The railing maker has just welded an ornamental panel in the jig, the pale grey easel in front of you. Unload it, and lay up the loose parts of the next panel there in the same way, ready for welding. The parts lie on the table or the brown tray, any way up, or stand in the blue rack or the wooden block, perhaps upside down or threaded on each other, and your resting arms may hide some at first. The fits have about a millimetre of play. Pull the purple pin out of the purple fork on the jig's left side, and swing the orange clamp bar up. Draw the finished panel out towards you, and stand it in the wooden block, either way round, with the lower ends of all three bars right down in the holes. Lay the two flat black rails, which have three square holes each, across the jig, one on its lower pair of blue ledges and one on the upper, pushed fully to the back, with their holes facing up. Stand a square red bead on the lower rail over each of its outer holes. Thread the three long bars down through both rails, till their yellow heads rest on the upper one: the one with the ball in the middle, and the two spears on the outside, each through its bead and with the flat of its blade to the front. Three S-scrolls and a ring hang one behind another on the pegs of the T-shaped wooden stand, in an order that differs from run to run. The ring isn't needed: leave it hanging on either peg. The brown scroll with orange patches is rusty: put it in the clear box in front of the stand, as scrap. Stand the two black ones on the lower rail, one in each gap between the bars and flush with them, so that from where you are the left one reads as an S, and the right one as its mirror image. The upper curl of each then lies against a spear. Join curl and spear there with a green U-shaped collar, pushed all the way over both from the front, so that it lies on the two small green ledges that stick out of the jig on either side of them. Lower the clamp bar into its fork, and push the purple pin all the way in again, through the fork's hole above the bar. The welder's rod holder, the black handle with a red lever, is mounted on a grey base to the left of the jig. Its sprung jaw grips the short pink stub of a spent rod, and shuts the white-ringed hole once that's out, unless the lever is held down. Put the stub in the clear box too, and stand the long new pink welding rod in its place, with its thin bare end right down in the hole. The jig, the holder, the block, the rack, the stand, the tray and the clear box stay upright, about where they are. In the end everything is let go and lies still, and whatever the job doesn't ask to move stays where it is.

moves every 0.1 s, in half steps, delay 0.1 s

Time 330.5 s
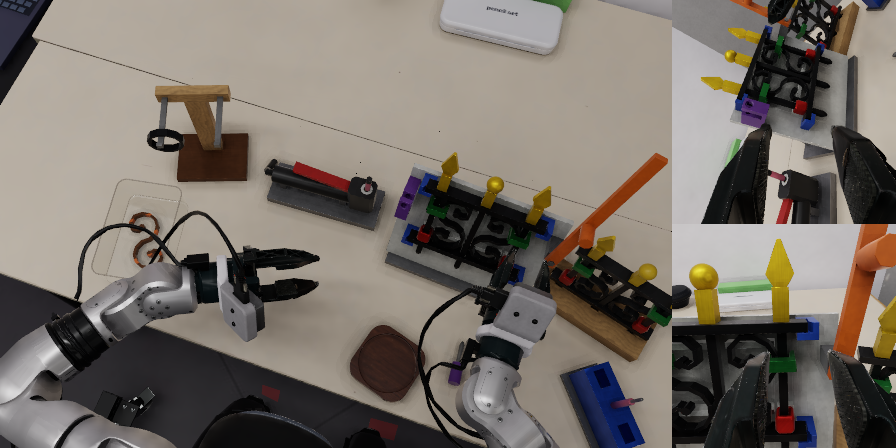C569 R560682308540508591591502460036e566674226 L495689306598513513496582443036e413681271

R544438469509504524500
R547444476512504526500
R530468489509504518500
R516486496506504511500e499498492
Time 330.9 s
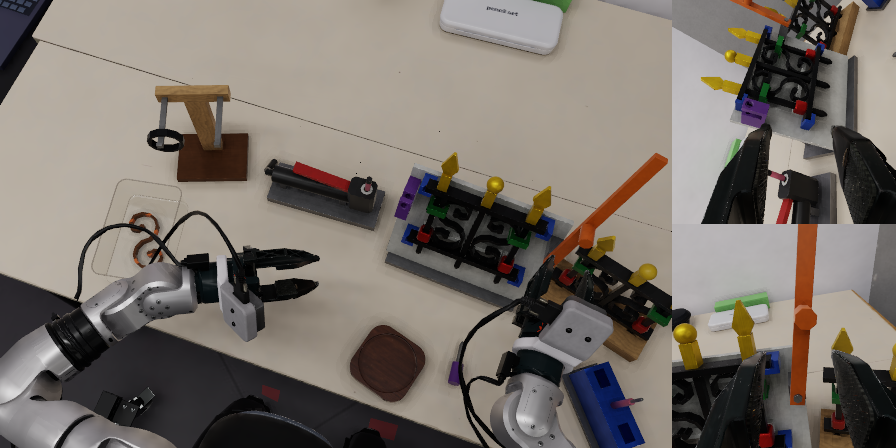C569 R567672303541508591590514458039e566665219 L495689306598513513496582443036e413681271

R506498500502502506500
R508502499
R508502499
R508506499
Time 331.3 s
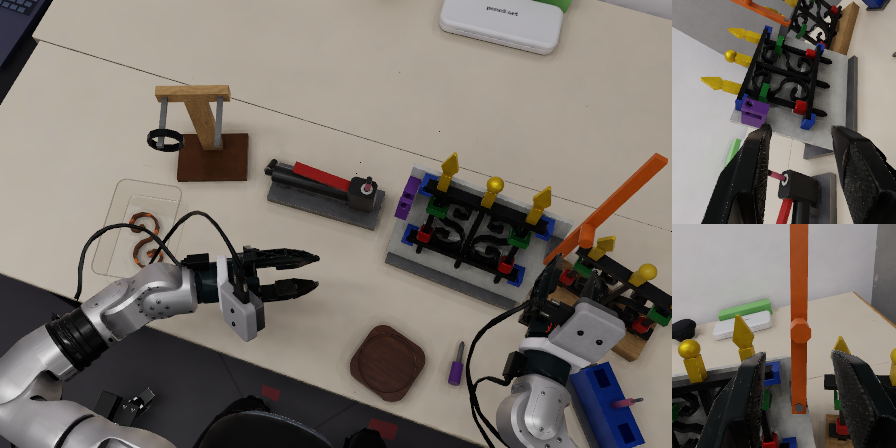C569 R567671303541507591589517458039e566664218 L495689306598513513496582443036e413681271

R506504500
R506504498
R506504498
R506504498
R508506499
R508506499
R506504498
R504504499
R504504499
R506504498
R504504499
R504504499
R504504500
